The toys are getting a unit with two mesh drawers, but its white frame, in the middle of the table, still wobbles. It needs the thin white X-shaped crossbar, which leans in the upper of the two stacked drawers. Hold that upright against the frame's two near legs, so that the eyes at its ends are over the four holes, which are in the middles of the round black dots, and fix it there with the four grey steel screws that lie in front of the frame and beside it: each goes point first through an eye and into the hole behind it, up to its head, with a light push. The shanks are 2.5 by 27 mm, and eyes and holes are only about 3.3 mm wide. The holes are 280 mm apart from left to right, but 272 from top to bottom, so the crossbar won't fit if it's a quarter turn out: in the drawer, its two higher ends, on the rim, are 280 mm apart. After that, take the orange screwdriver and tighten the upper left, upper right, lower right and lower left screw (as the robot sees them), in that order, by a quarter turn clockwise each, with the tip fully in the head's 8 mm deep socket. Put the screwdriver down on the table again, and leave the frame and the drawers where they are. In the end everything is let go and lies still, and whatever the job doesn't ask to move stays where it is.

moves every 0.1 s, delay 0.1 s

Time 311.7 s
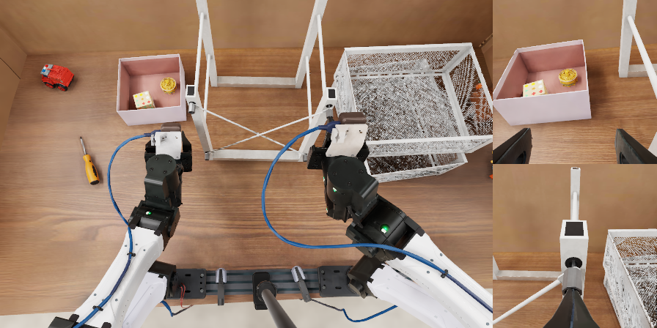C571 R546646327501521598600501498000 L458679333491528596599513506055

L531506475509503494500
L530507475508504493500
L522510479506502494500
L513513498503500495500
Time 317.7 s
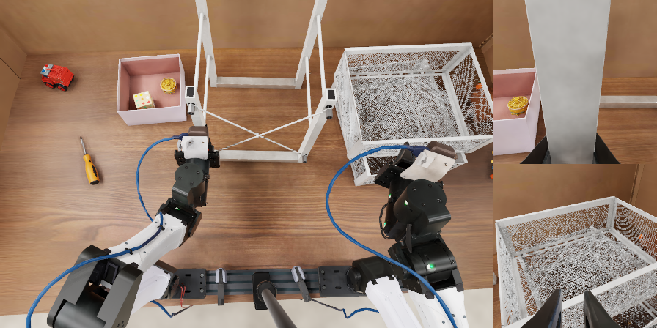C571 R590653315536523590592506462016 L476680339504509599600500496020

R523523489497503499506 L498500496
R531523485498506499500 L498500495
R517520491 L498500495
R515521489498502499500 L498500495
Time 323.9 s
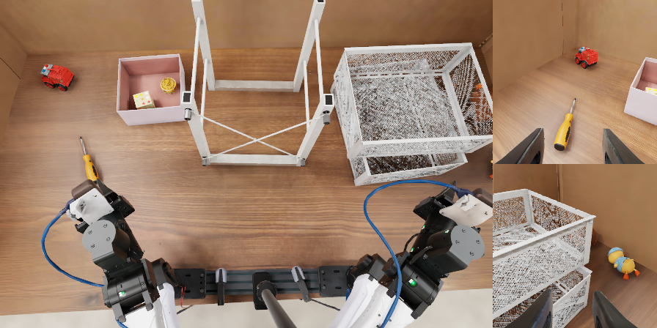C571 R618665296562517577578502437028 L417669297441517579580501560036

L492481492503499501495
L493482493503499501500
L495483495
L497484497502501502500
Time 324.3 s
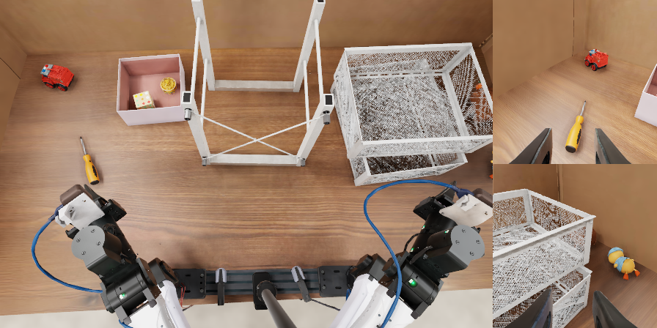C571 R618665296562517577578502437028 L413667294438517576578500563028

L497485497502501502500
L497486497502500501500
L496485497
L497485498502500501500
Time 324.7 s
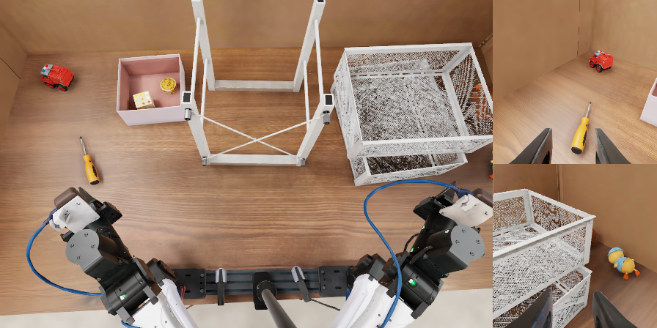C571 R618665296562517577578502437028 L411666292436517575576500565028

L499486499
L501487500
L501487500
L501487500
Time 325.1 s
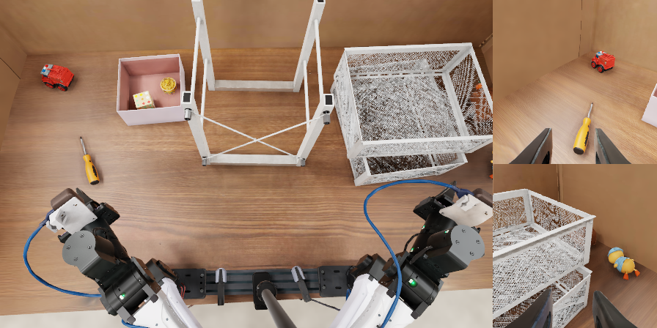C571 R618665296562517577578502437028 L410666292436517575576500565028

L501487500
L500487500
L500490500
L500495500
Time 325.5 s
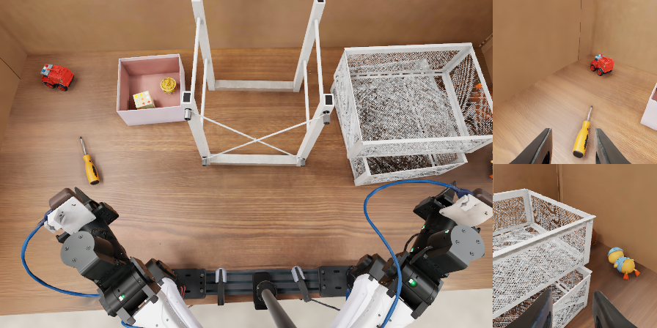C571 R618665296562517577578502437028 L410664291436515575576500565028

L500497500
hold
hold
hold
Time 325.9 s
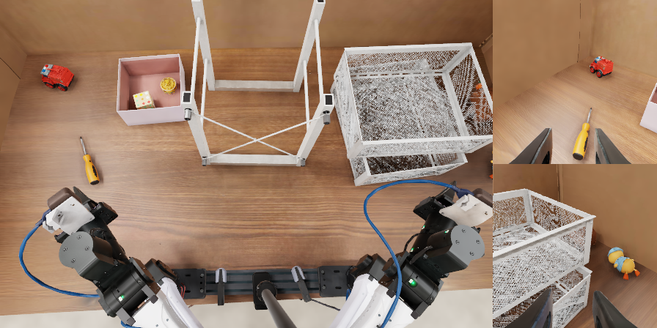C571 R618665296562517577578502437028 L410663291436515576576500564028

hold
hold
hold
hold
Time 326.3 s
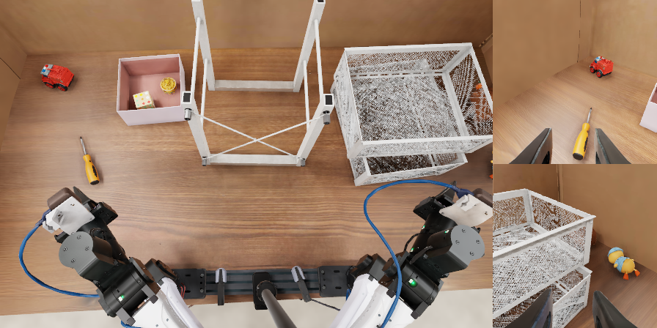C571 R618665296562517577578502437028 L410663291436515576576500564028

hold
hold
hold
hold
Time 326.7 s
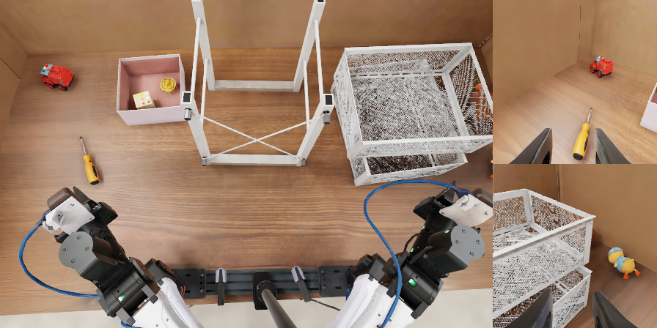C571 R618665296562517577578502437028 L410663291436515576576500565028

hold
hold
hold
hold
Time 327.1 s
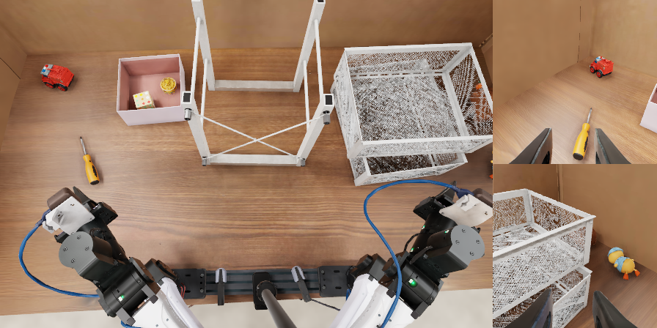C571 R618665296562517577578502437028 L410663291436515576576500565028

done
